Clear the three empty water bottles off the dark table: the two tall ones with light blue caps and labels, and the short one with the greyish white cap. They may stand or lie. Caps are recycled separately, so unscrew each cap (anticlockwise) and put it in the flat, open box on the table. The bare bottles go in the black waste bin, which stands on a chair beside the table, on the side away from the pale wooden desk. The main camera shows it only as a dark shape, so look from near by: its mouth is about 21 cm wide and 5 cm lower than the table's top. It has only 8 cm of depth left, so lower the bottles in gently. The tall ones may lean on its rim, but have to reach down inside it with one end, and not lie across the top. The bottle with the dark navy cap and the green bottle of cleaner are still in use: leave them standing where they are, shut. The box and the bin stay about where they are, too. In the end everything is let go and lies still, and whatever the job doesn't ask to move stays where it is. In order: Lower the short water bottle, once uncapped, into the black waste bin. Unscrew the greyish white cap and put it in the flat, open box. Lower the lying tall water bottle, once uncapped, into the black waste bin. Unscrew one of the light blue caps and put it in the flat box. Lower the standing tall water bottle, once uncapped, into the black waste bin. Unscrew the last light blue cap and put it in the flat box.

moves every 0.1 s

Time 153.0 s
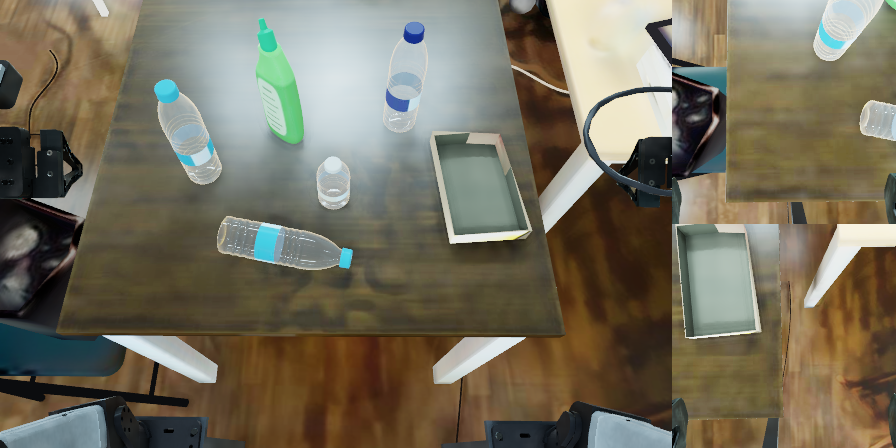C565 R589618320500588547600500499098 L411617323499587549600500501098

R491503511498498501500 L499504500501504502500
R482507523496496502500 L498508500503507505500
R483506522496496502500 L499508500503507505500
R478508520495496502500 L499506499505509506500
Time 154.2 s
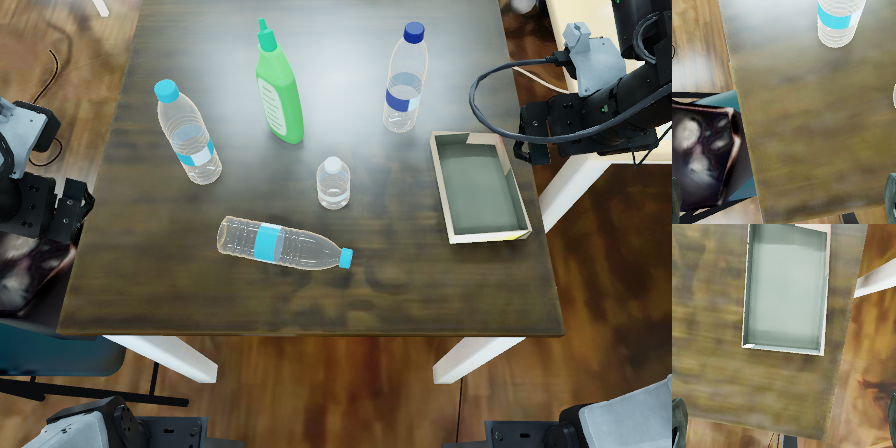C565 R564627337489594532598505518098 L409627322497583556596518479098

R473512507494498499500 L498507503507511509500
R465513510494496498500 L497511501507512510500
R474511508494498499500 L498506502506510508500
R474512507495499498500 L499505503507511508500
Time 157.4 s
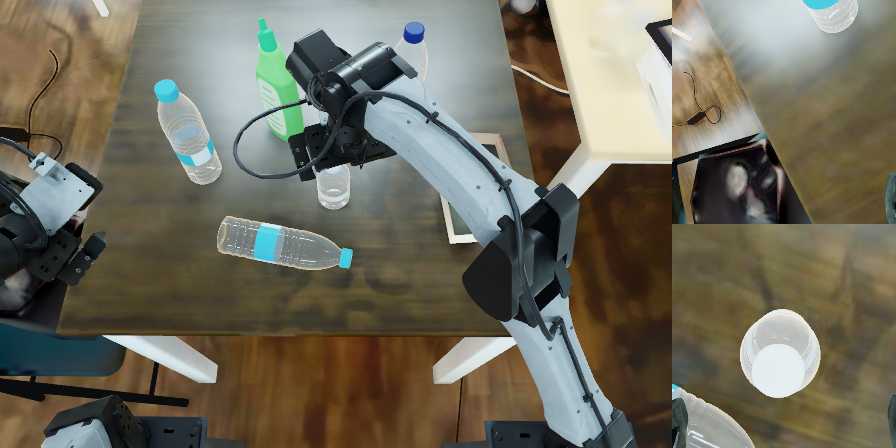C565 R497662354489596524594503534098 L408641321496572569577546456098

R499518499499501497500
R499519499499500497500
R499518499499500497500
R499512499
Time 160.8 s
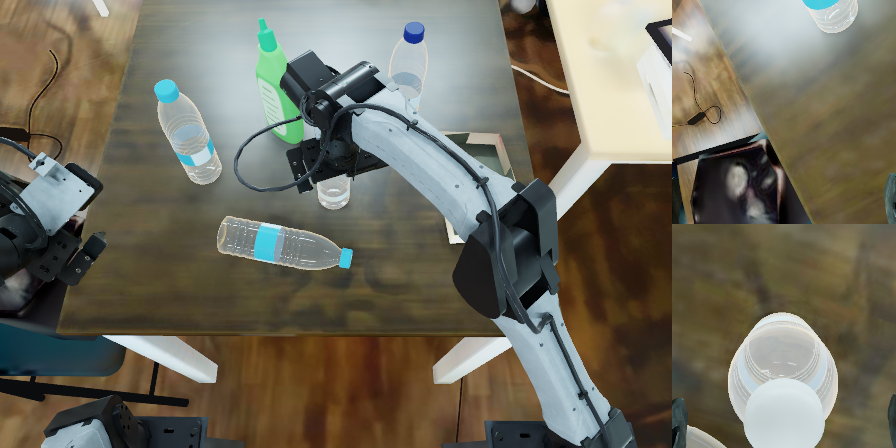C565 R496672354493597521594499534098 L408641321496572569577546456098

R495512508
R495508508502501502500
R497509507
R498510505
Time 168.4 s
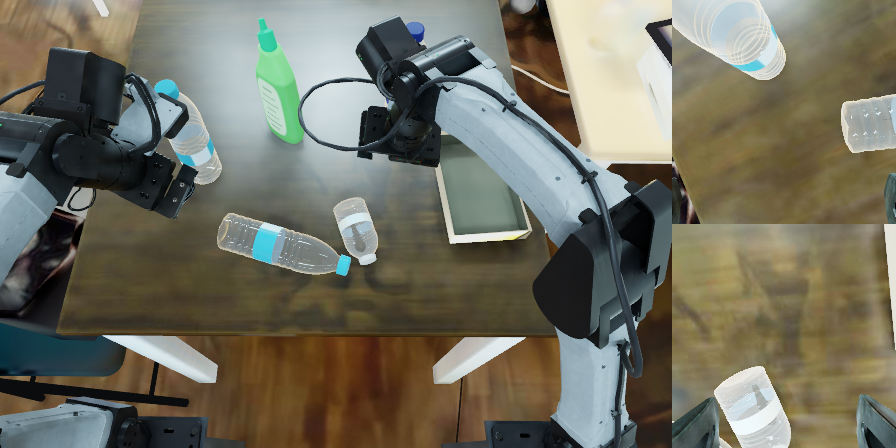C565 R519657354491596528599512490068 L437643337504589545590516460098

R528461501512517511500 L531508503488484498500
R528464499511517510500 L531508503488484498500
R528465499511517510500 L533509502488484499500
R528466498512517510500 L532510501489484499500
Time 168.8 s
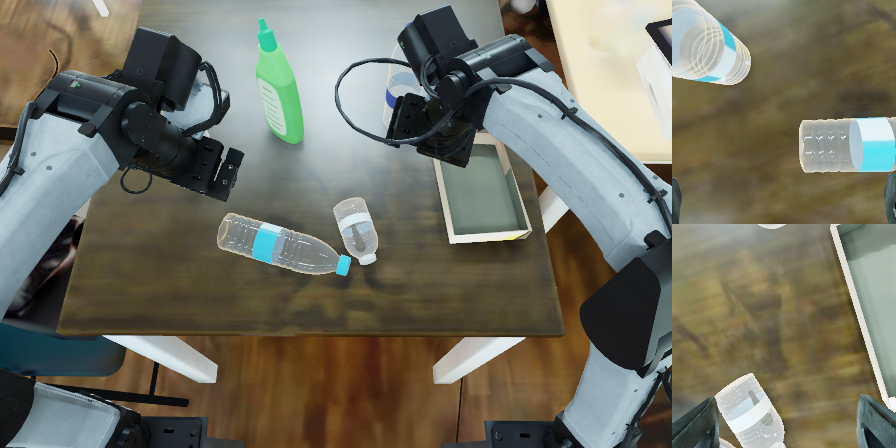C565 R528650353490593536595519476068 L450646340502593536595509469098

R529468496512517510500 L533511500489484500500
R520473498510512509500 L519508497492487500500
R519473499511512509500 L519510496493487501500
R521475498511513509500 L522511495493487501500
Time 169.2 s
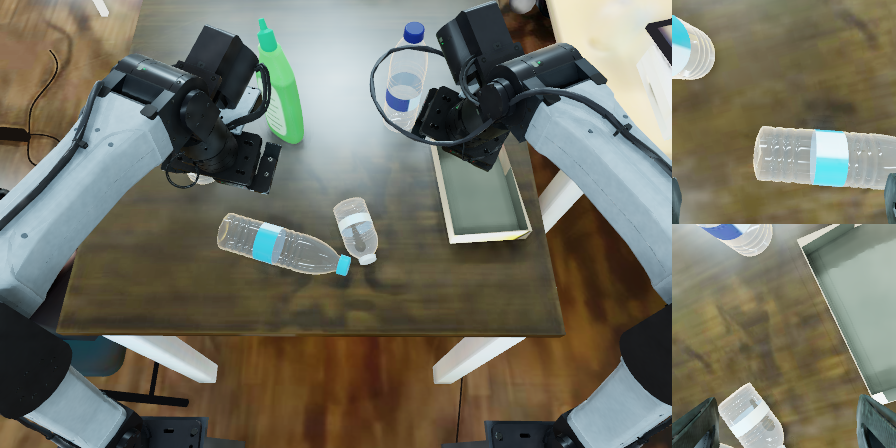C565 R536645352490590543590526466068 L461649341501595530598506479098

R527476494511514509500 L531513499492486502500
R521475496510512508500 L524512498493489502500
R521474496512512509500 L521513496493488502500
R523476495512512509500 L521513494494487502500
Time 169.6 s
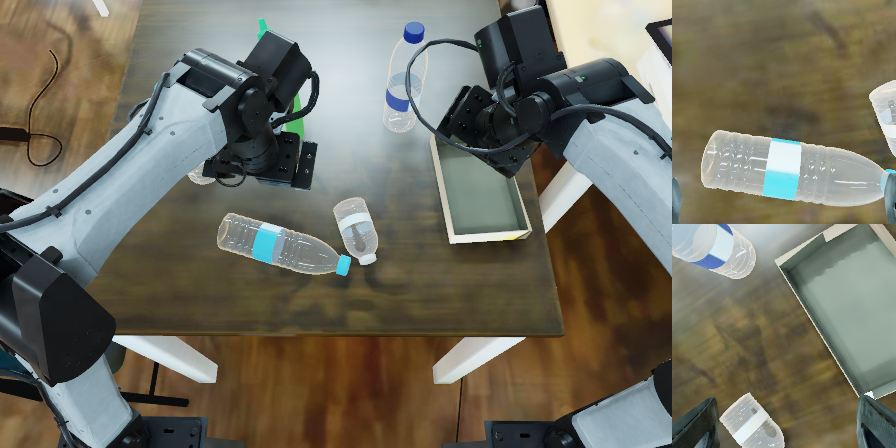C565 R544642349490587549584533457068 L472653342500597525599503489098

R528478492512514509500 L529514496494486502500
R522477496511511508500 L522513495495489502500
R520477496512511509500 L521514493494488503500
R523479494513512509500 L521513492495486503500
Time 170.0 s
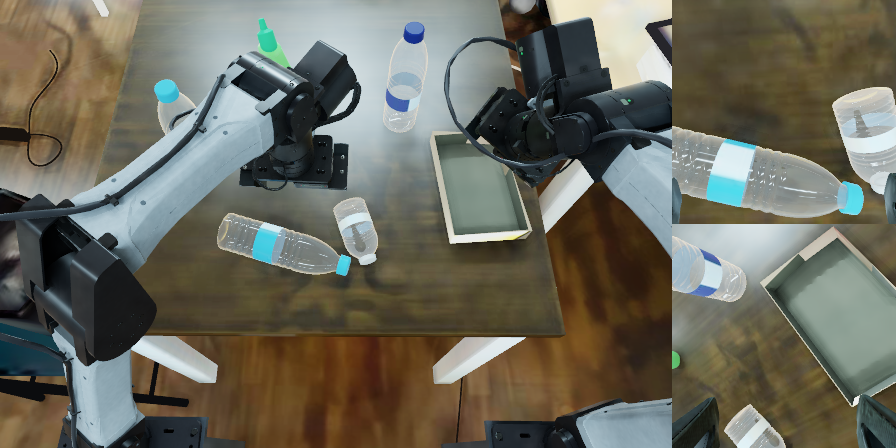C565 R552639346492583555577540450068 L483657342499598522600502498098

R528481490513514509500 L527513494495484502500
R528478489514514510500 L531518490495484502500
R524478490515513510500 L530520488495482502500
R520481492513511509500 L524517489495483502500
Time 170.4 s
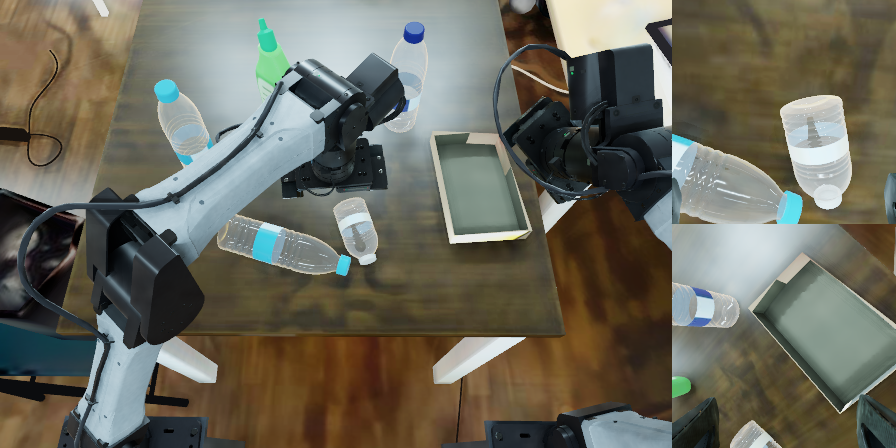C565 R562636342495578562567549444068 L497661341499598520599499512098

R514485494511509508500 L517518491496484503500
R509486497510507507500 L511519492496486503500
R506488497509505506500 L506520492496488504500
R505488497509504505500 L504518493497490504500
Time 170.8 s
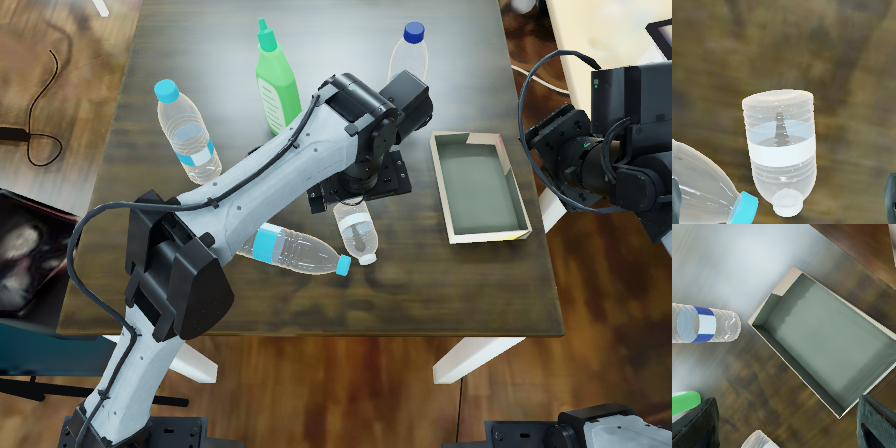C565 R566635340497576565561553441068 L504666339498598518597498524098

R504488498508504505500 L502515494497492504500
R502488499508503504500 L499511495498495504500
R500489500507502504500 L496510498498496503500
R500490500506501503500 L494511498498498504500
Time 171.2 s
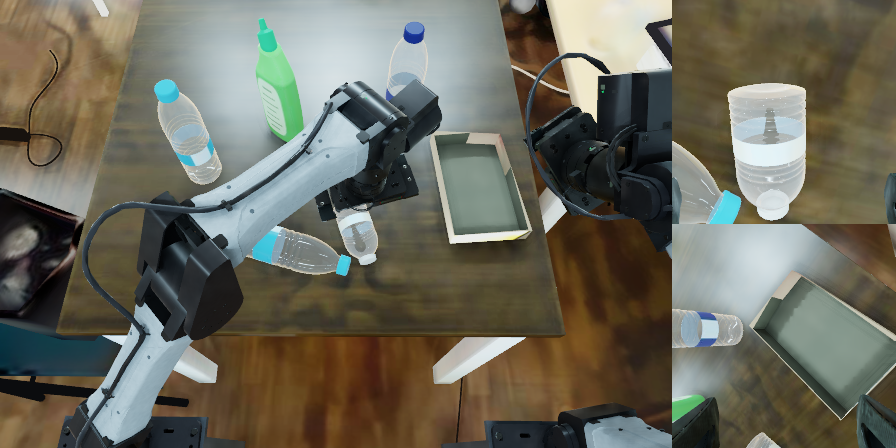C565 R567635339498574567559555441068 L506669339498598518596497529098

R500489501506501503500 L493514499498498504500
R500489501506501503500 L492517498497499505500
R499489501506501503500 L491519497497499505500
R499489501506501503500 L491516497497499505500
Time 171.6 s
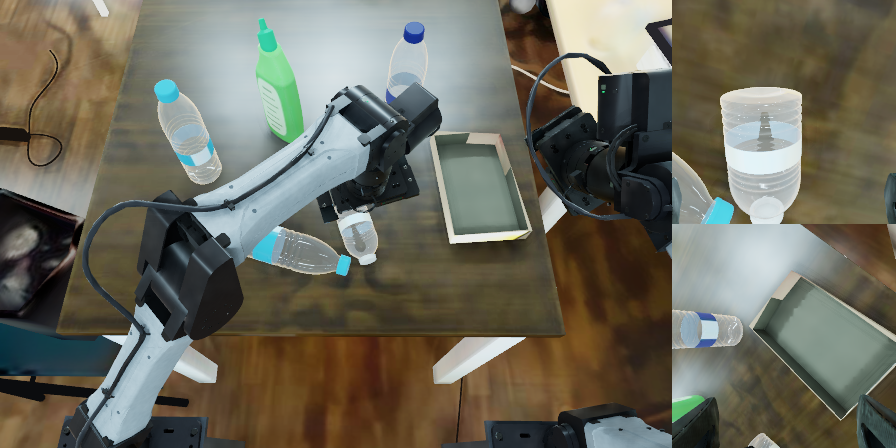C565 R567635339498574567559555441068 L507671339498598518595497531098

R499489501506501503500 L491514496497499505500
R499489501506501503500 L491509497497500505500
R499489501506501503500 L491509497497500505500
R499490500506500502500 L490509496497500505500
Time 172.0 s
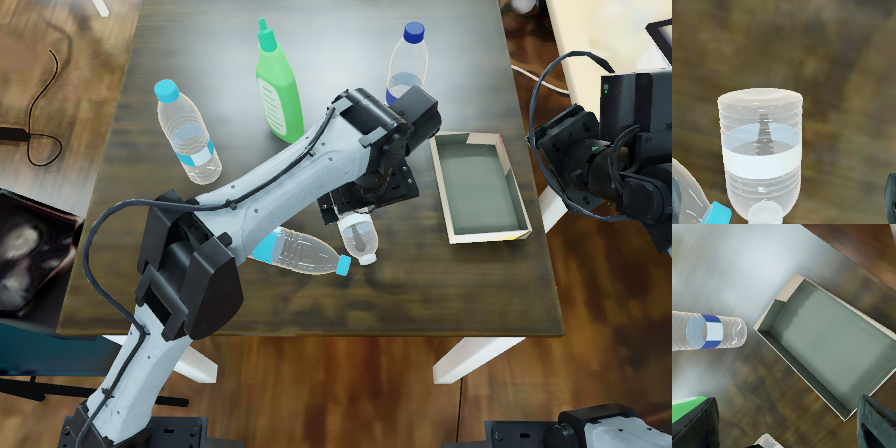C565 R567634339498573568558557441068 L507671339498598518595496531098

R499493500505500502500 L490509496497500505500
R499494500504500502500 L490509496497500505500
R499493500504500502500 L490508496497500505500
R499493501504500502500 L490508495497500505500
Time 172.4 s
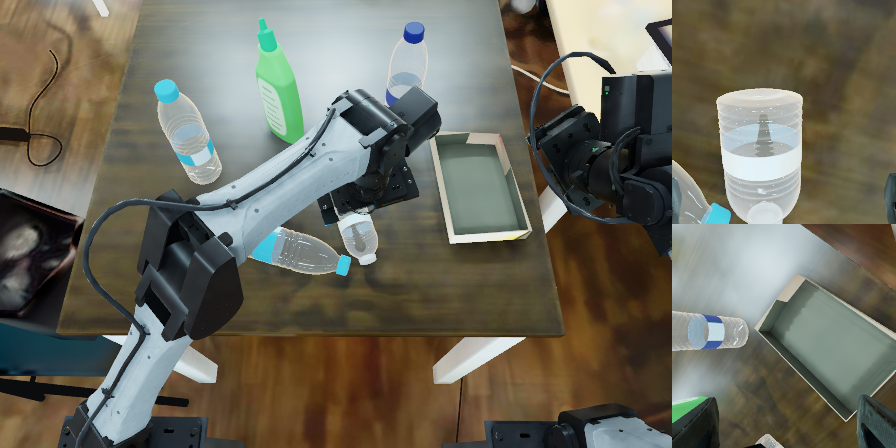C565 R567634339497573568558557442068 L507672339498598518595496531098

R499493500504500502500 L490507496497500505500
R499493500504500502500 L491506496497500505500
R499493500504500502500 L491505497497500505500
R499493500503500502500 L491505497498500505500
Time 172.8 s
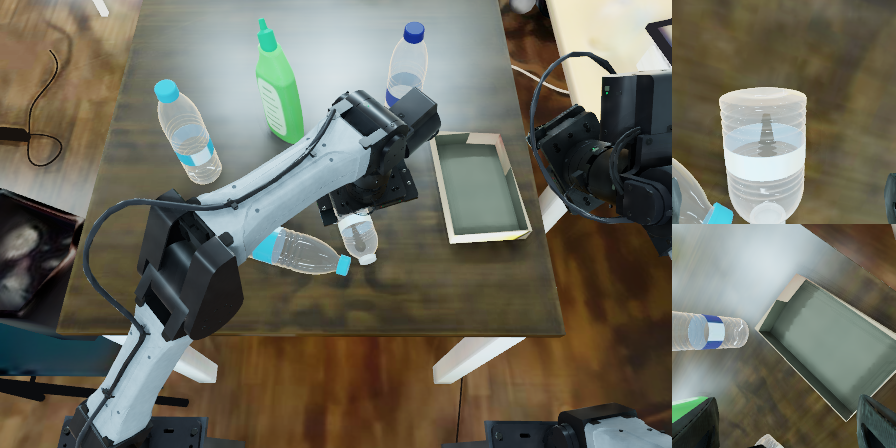C565 R567634339497573569558557442068 L506673339497598517595497531098

R499494500503500502500 L492505497498500504500
R499494500503500502500 L492504498498500504500
R499495501503500502500 L492504498498500504500
R499495501503500501500 L492504498498500504500
R499495500 L492504497498500504500
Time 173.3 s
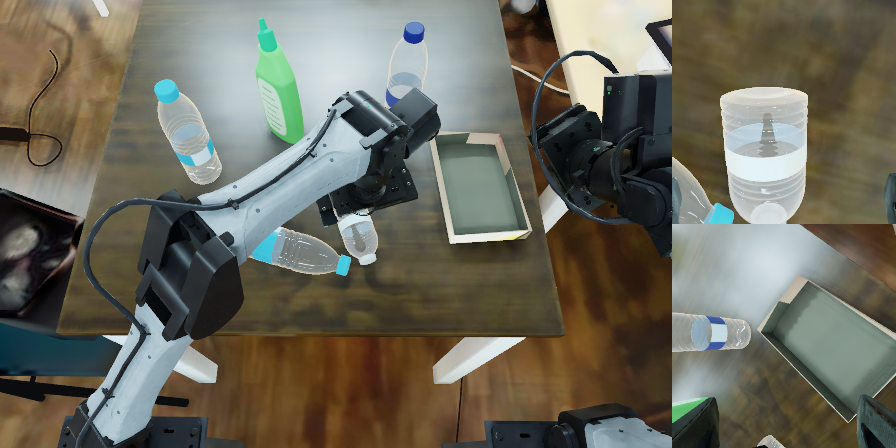C565 R567633339497572569557558442068 L506673339497598517595497531098

R499496500 L492504497498500504500
R499496500 L493504498498500504500
R499496500 L493504498498500504500
R499496500 L493504498498500504500
R499496500 L494503498499500503500
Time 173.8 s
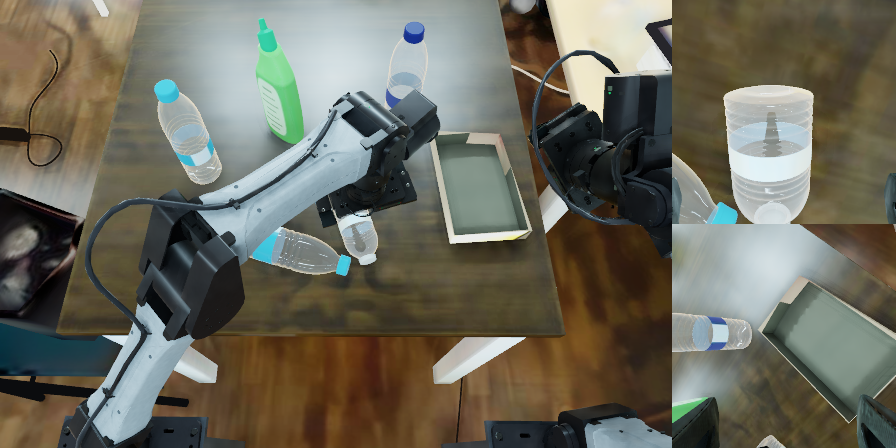C565 R567633339497572570557558442068 L506673338496599516595499531098

R499497500 L495502499
R499498500 L495501499
L495501499
L495501499
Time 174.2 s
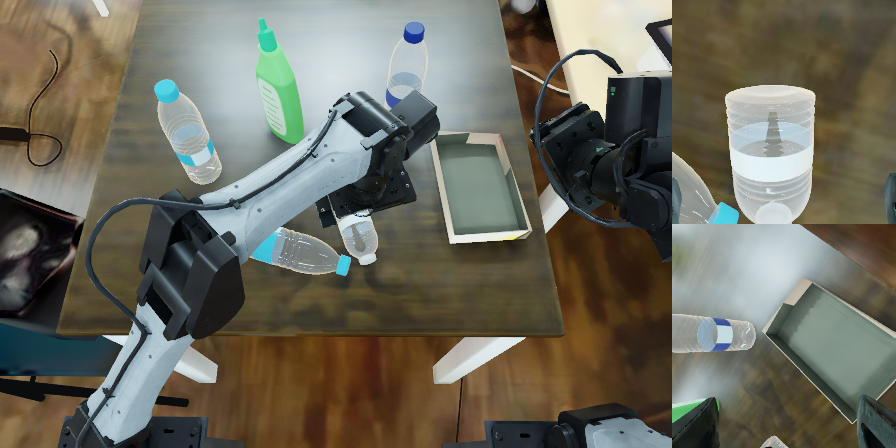C565 R567632339497571571557559443068 L506673338496599516595499531098

L496501499
L494510501
L493519503
L493527505
L496525508
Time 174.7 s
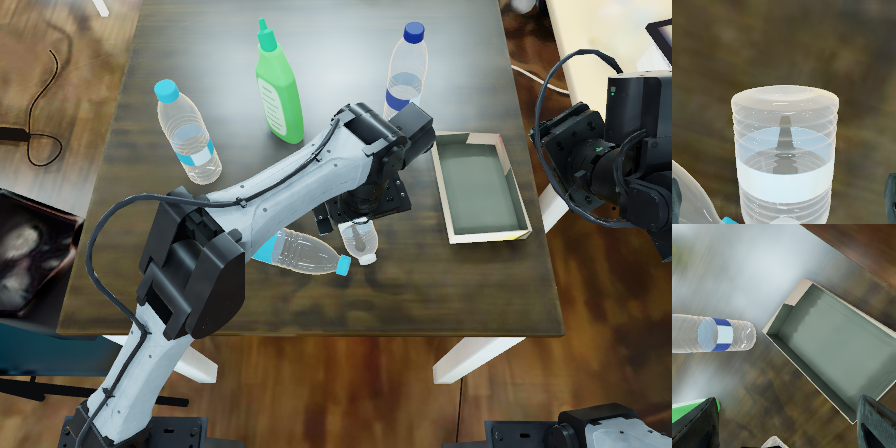C565 R567632339497571571557559443068 L504679338493599514595503531098

L498519510
L499517509
L500515508
L500514507
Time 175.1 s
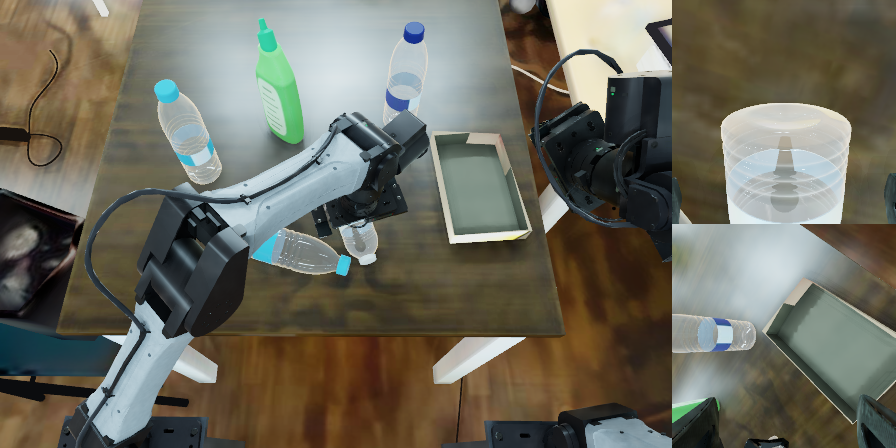C565 R567632339497571571557559443068 L504684339494599515595501532098

L499513506
L497512504
L497512504
L497512504
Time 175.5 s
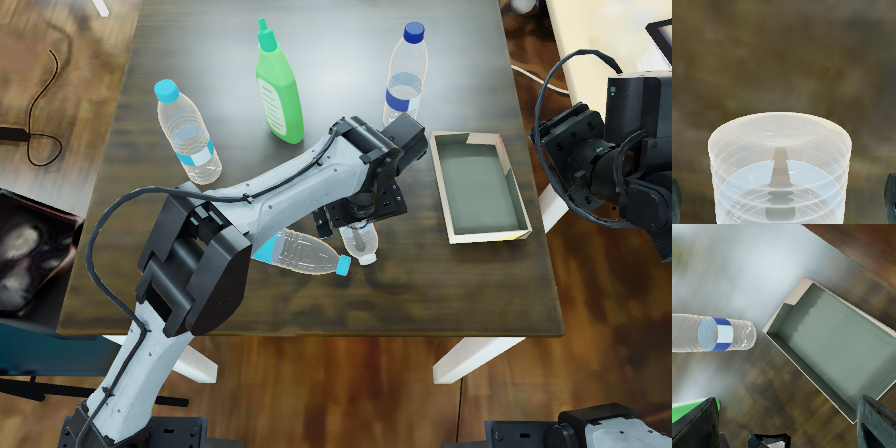C565 R567632339497571571557559443068 L504686340495599516595500532098

L497514504
L496513503
L497510503
L497507503
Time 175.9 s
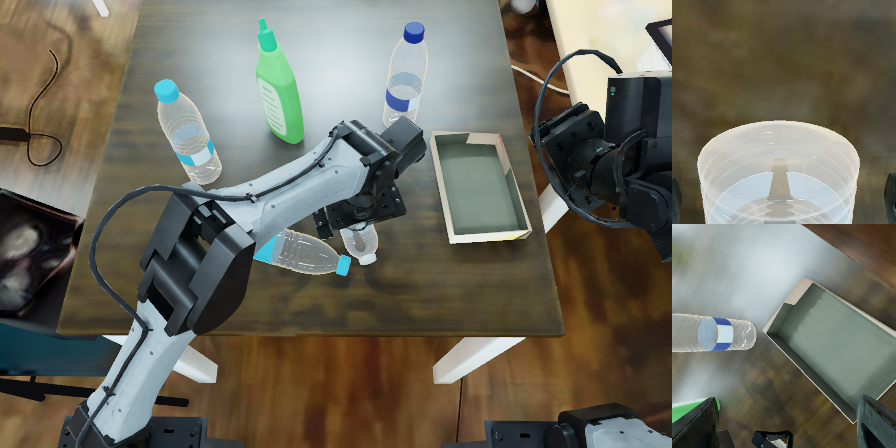C565 R567632339497571571557559443068 L504688340495599516595500532098

L497505502
L497505502
L496505502
L496505502
L496505501
L496505501
L496505501
L496504501
L496504501
L497504501
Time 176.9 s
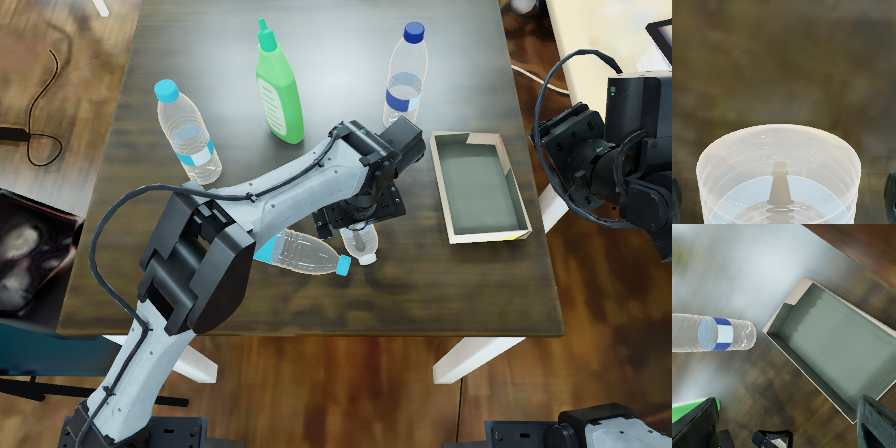C565 R567632339497571571557560443068 L504689341495599516595500532098

L497504501
L498504501
L498504501
L498504501
L497503501
L498503501
L498502501
L498502501
L498502501
L498502501
L498502501
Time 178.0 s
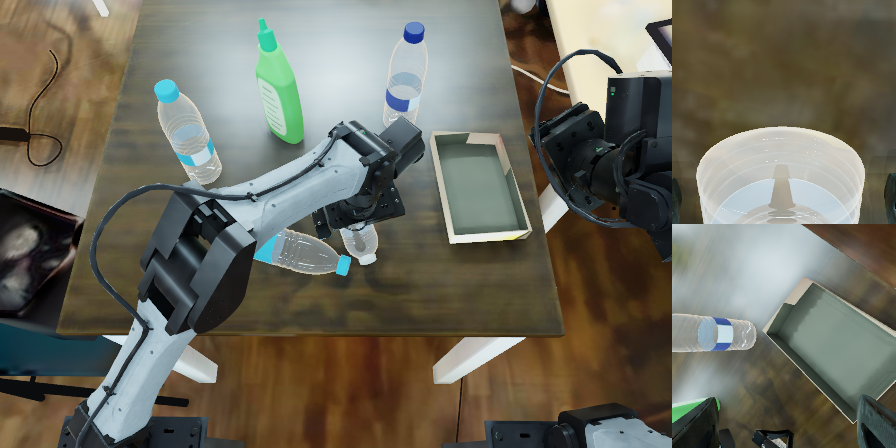C565 R567632339497571571557560443068 L503689341494599516595500531098

L498502500
hold
hold
hold
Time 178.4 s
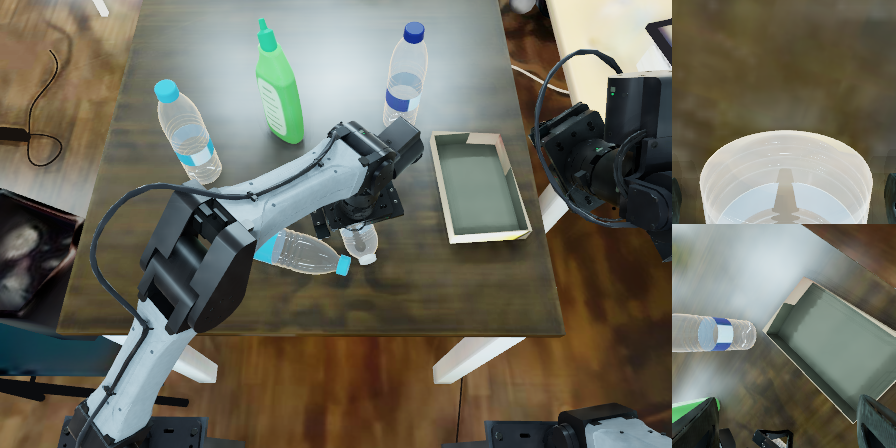C565 R567632339497571571557560443068 L503690341494599516595501531098

hold
L500500500500500500492
L501499500500500500492
L501499500500500500484
L501499500500500500484
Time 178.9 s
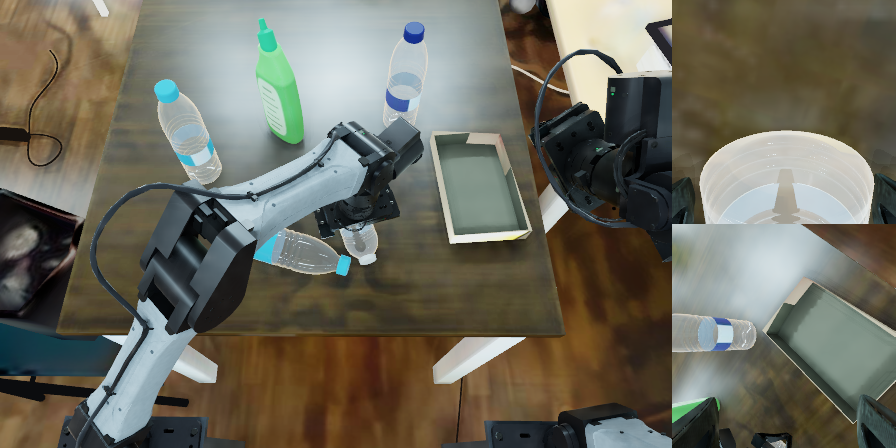C565 R567632339497571571557560443068 L503690341494599516595501531081

L501499500500500500484
L501499500500500500484
L501499500500500500484
L501499500500500500484
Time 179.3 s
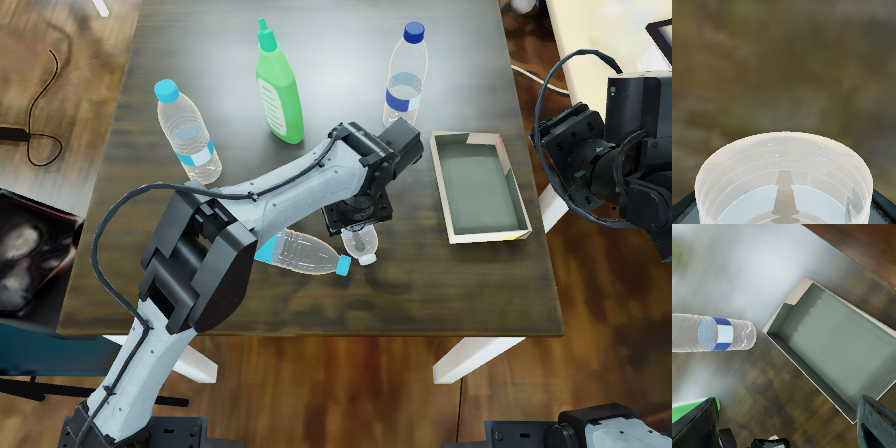C565 R567632339497571571557560443068 L503690341494599516595501531058

L501498500500500500484
L501498500500500500484
L501498500500500500484
L501498500500500500492
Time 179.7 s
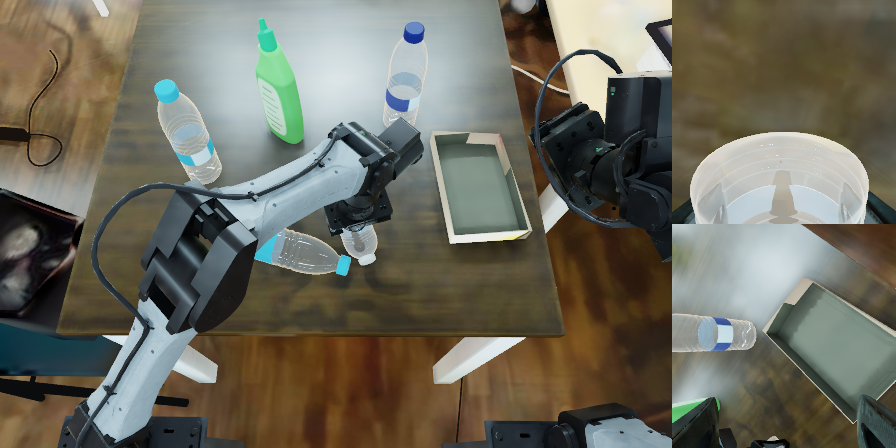C565 R567632339497571571557560443068 L503690341493599515595501531054

L501498500500500500492
R486500501501496500500 L501487500500500500492
R473500503502492500500 L501476500
R461500500502489501500 L498466500500499499490
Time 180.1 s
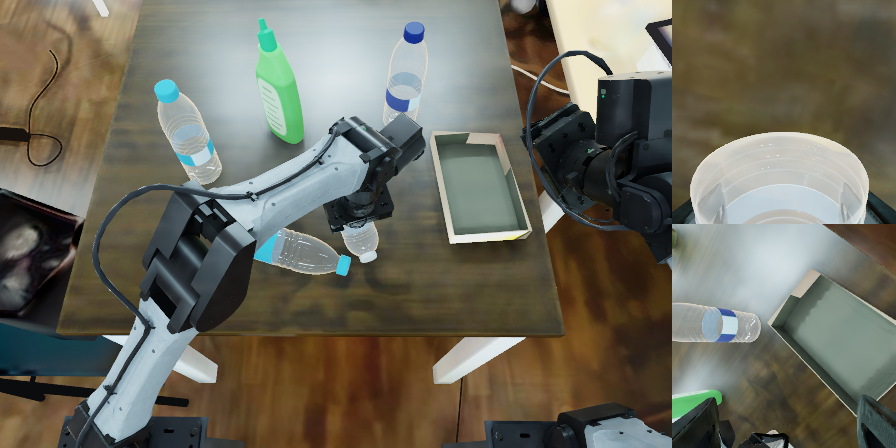C565 R562632339493570571559560447068 L503687341494599516595501531054

R456501497502488502500 L494462499499498498490
R456502494502489502500 L489460497497497498490
R470502496502493501500 L490465497498497498490
R470501494502493501500 L485466496496494494490
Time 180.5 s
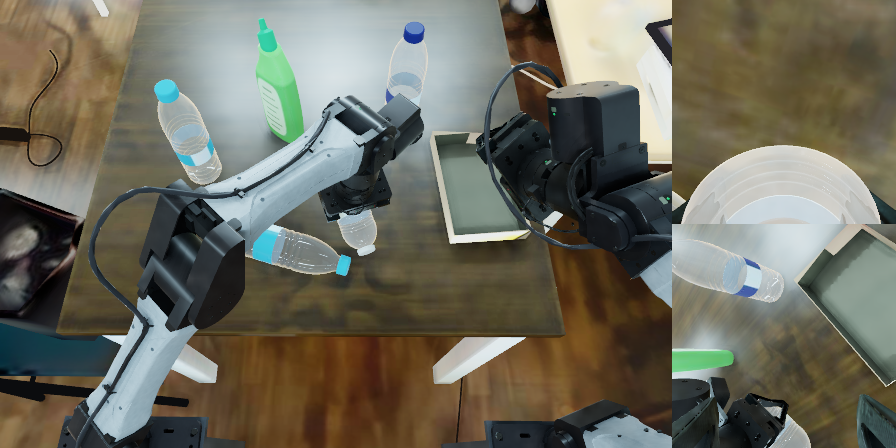C565 R549633337482569570565562456068 L501680342492599514594503533054

R469499492503493502500 L478468493494492492490
R461498489503490502500 L472465492493489489490
R471497492503493501500 L478467492495490490490
R472496493504494501500 L479469490495490489490
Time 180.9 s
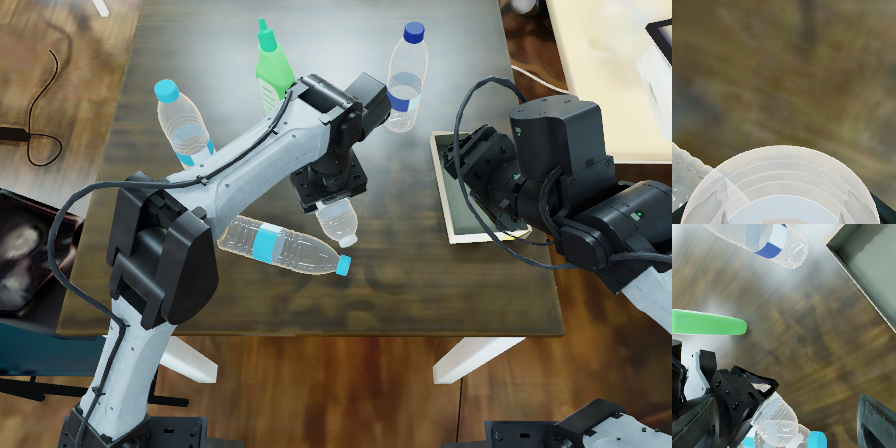C565 R537633333473567569568564464068 L492675343496600508591500542053

R469497492504493501500 L480474487494490488490
R461498489504491501500 L476475485493489488490
R471498493503493501500 L482476490495491489490
R471499494504494501500 L481472491496490488490
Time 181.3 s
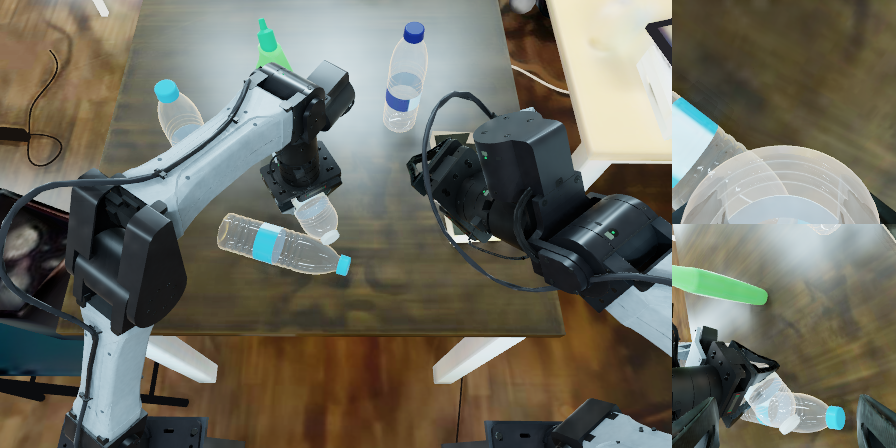C565 R526632329464564568570567474068 L483671341502600501587498550053

R468502494503494500500 L478472487495490487490
R459503491503491500500 L472470482494488487490
R468504495503494500500 L479472486496490488490
R470502496503495500500 L480473485497490488490
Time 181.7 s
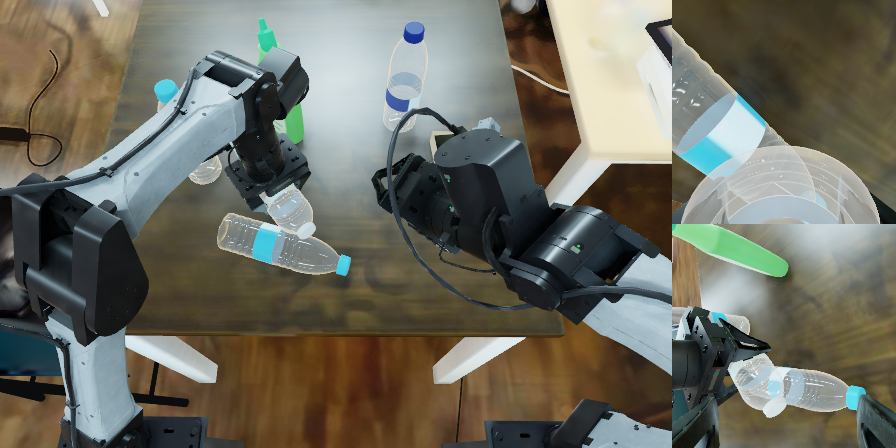C565 R515633325456562565571568483068 L473666339509600497580494559053

R467501495504495500500 L480476482496490487490
R459502492504493499500 L476476478495489487490
R468501496504495499500 L482477484497490488490
R468497496505495500500 L482478486497490488490
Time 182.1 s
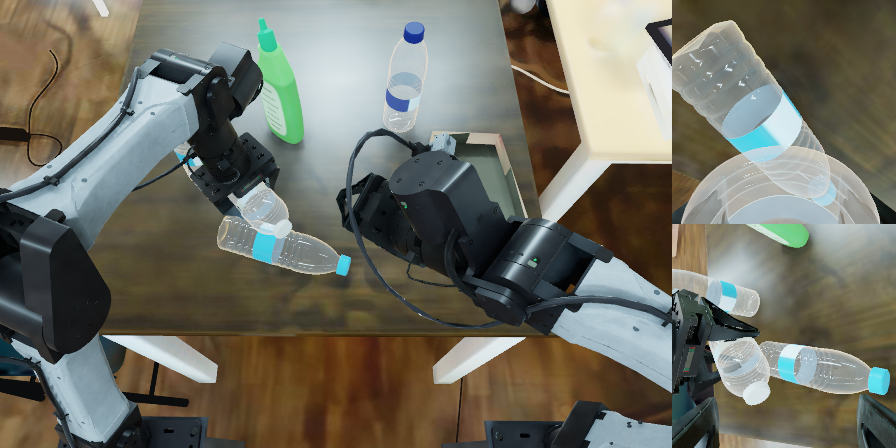C565 R504635320451562561573567490068 L464662335517598495573491568053

R466492495507495501500 L481482485497490487490
R457491490508492502500 L476484482496489486490
R466492494506494501500 L481484485498491488490
R467491494507495501500 L486484489500493488490
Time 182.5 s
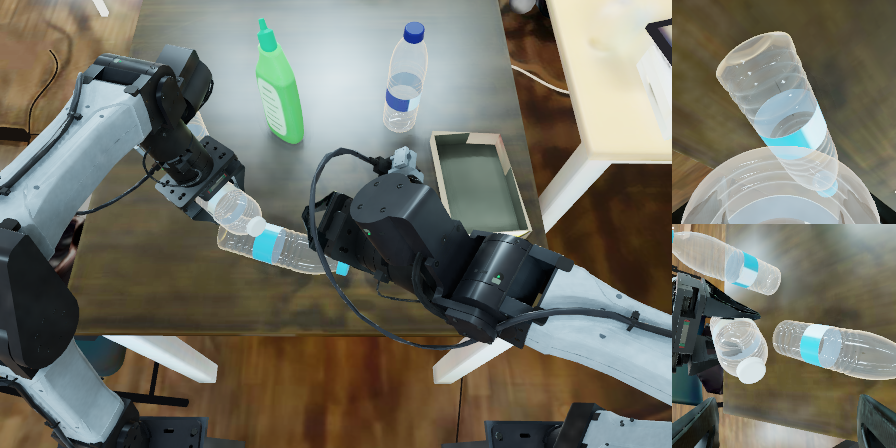C565 R493635316445560558573568499068 L455660332525597493563489577053

R466489492508494501500 L488486491501495488490
R458490486509492501500 L485488490501494488490
R467492490508494500500 L488488493502495490490
R470493495507495500500 L494486493503496490490
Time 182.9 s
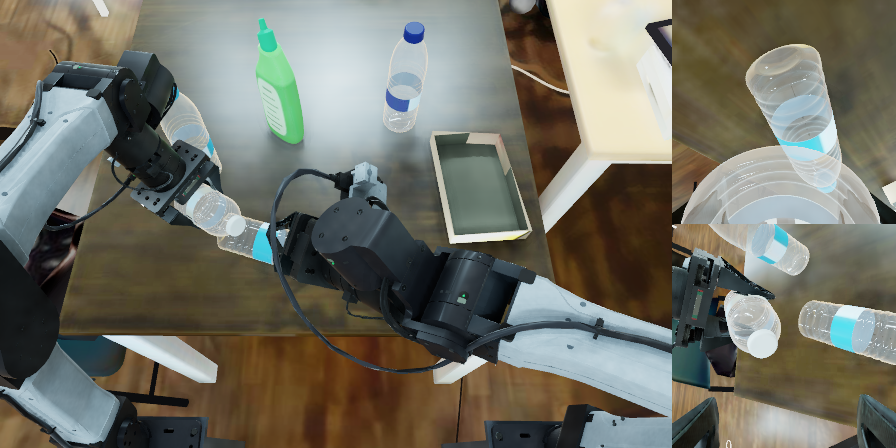C565 R483635310439557556572569508068 L448660331531595493556487582053

R472494498507496501500 L500485493503498490490
R471494498507496501500 L501486492503498490490
R473496497507496500500 L500486493503497491490
R478495499506497500500 L501487493503498492490
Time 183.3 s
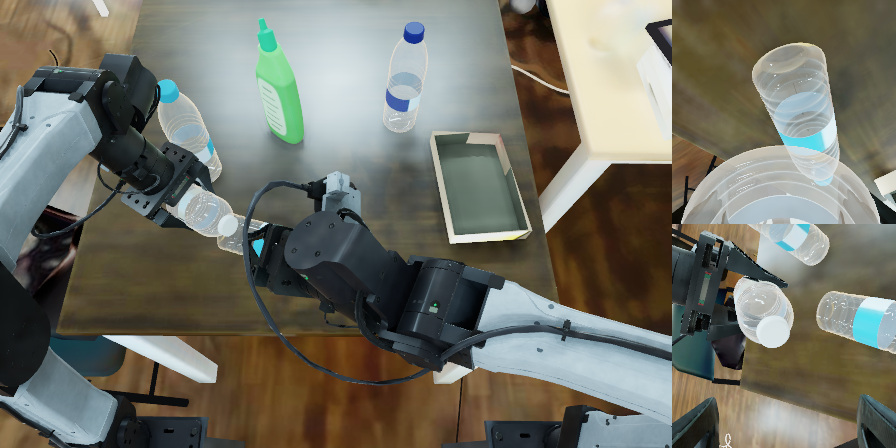C565 R476635307436555554571569514068 L446659330535594494553485583053

R482495503506498500500 L504488494503499493490
R484497506505499500500 L506489495503500494490
R485499507504500500500 L506489495503500495490
R486500507504500500500 L506489496503500495490
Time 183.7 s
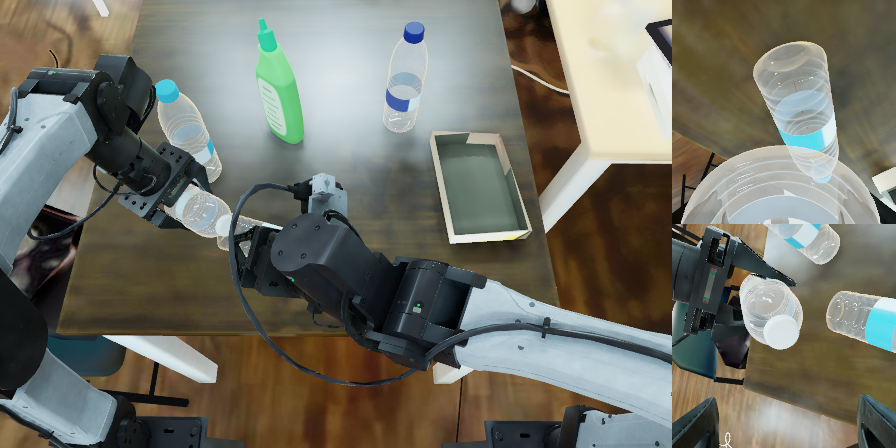C565 R472636308435554554571569516068 L446658329536593495553484583053

R486499507504500500500 L506490496503500495490
R486499507504500500500 L506490496503500495490
R487498506504500500500 L506490496503500495490
R490497505504500500500 L506489496503500495490
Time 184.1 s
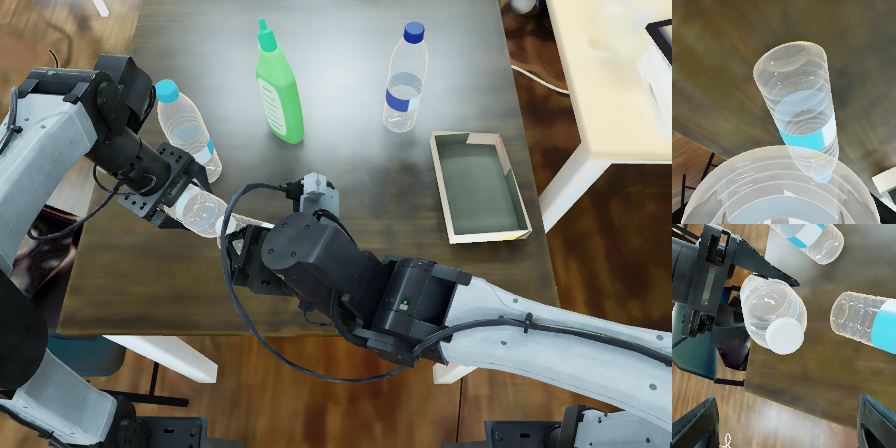C565 R470637309435553554570569516068 L446658329536593495553484583053

R492496504504500500500 L506489496503500495490
R493496504504500500500 L505490497502500495490
R493496504503500499500 L505493497502500496490
R494497503503500499500 L504494497501500496490
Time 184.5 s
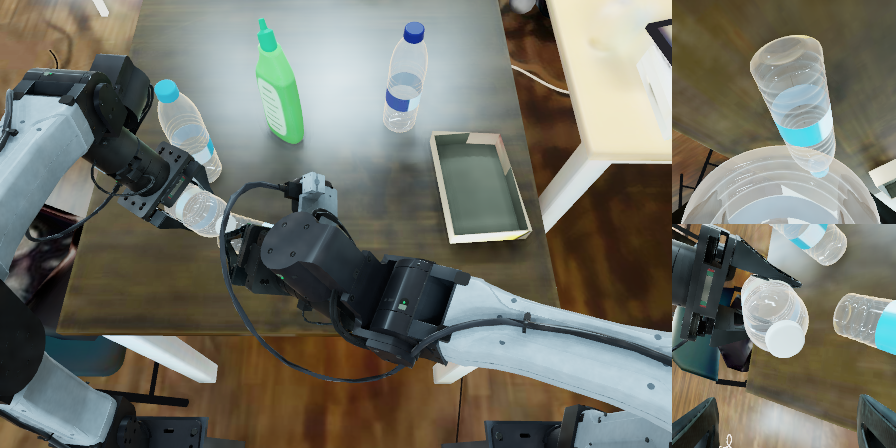C565 R470636309434552555570570517068 L446657329538593496553482583053

R494498503503500499500 L504494497501500497490
R495499503503500499500 L504494498501500497490
R495499503503500499500 L504494498501500497490
R495499503503500499500 L504494498501500497490
R495500503503500499500 L504494498501500497490
R495500503503500498500 L504494498501500497490
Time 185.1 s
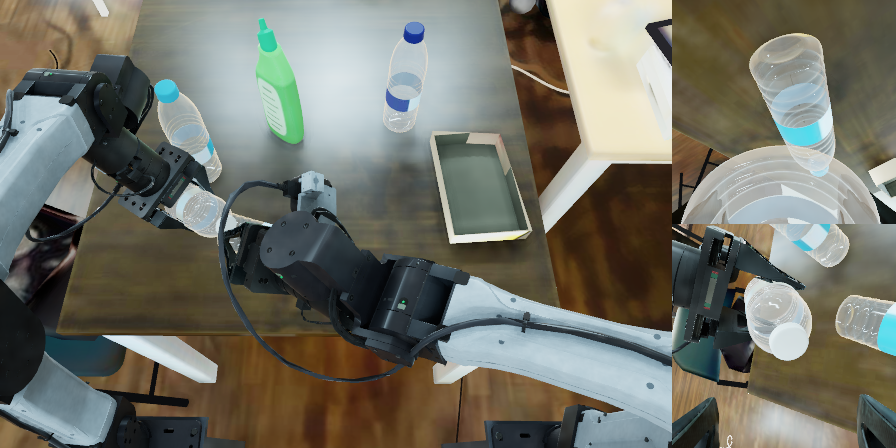C565 R469636309434552555570570517068 L447657329538592496552482583053

R495500502 L503494498
R496499502 L502495498
R496498502 L501497498
R496498502 L501498498
